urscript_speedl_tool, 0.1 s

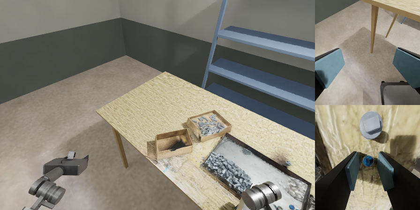R 348 781 161, 0 100 0, -66 1 -75, 30. L -417 745 395, -3 68 73, 100 5 0, 82. Base. Camera 795, 0 67 74, 100 0 0

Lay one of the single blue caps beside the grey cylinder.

speedl(in_tool([0.015, 0.009, -0.015, -0.02, 0.05, -0.01]), a=5) # right
rq_move(164) # right
speedl(in_tool([0.000, 0.000, 0.000, 0.00, 0.00, 0.00]), a=5) # left
rq_move(0) # left
set_base([0.000, 0.000, 0.00])
